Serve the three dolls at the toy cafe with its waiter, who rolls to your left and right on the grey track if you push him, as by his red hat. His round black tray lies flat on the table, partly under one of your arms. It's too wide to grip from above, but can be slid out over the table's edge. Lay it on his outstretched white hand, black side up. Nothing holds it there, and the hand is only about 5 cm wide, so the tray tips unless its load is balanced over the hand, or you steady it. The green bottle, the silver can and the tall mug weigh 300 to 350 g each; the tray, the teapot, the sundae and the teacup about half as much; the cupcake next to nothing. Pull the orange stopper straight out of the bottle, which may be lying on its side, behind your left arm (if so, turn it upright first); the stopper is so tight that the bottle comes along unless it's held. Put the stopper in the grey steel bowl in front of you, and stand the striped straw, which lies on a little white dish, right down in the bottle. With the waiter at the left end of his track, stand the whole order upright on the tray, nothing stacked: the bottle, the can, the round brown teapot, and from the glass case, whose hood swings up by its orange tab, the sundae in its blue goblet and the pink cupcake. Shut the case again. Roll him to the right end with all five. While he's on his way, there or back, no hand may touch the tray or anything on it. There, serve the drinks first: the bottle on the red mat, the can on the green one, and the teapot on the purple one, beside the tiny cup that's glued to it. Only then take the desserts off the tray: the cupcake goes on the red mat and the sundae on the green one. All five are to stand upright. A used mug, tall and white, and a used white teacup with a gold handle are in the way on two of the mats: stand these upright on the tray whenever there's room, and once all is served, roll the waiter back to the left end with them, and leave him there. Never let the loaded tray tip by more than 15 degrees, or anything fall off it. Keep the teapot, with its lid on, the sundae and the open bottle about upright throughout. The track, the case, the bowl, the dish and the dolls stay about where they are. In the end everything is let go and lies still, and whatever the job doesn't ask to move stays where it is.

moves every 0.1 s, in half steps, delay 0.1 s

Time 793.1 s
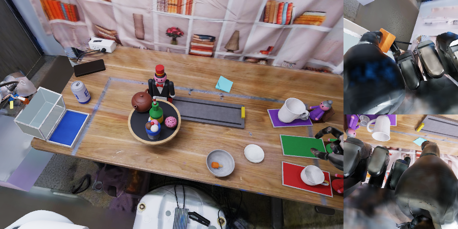C557 R613656327444563553451526417035e607622180 L348678384439578513523501597015e381623263

L567482490
L571484487502504502500
L575490486503504504500
L575496486
L579502486503504504500
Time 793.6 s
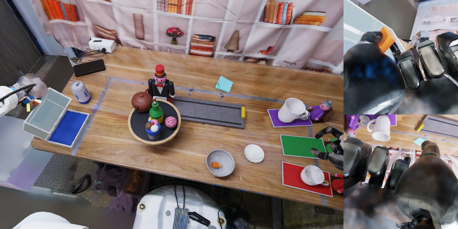C557 R613656327444563553451526417035e607622180 L363675380436576514523501597015e383629256

L578508484
L580514483503504504500
L578520484
L577528486500504502500
L574534484500504502500
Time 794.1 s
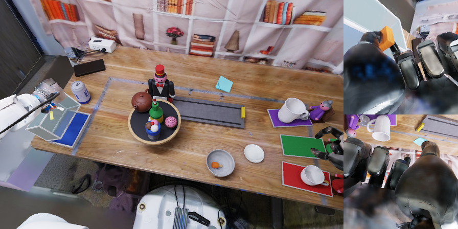C557 R613656327444563553451526417035e607622180 L378677377433573516523500597015e386636250

L572540485500504502500
L568546483
L560548485498504500500
L554550483
L546550483498502500500
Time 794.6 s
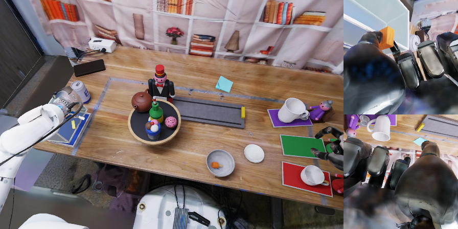C557 R613656327444563553451526417035e607622180 L392683374431570518524498597015e390641247

L540548484
L524536486
L513522490
L503514491
L503512491
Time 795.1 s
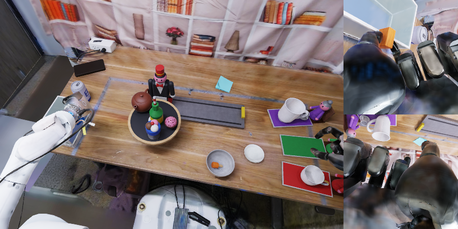C557 R613656327444563553451526417035e607622180 L397689373431570519524498597015e392643246

L501512492e496494499
L501512492e496494499
L501510494
L499508494
L497506496
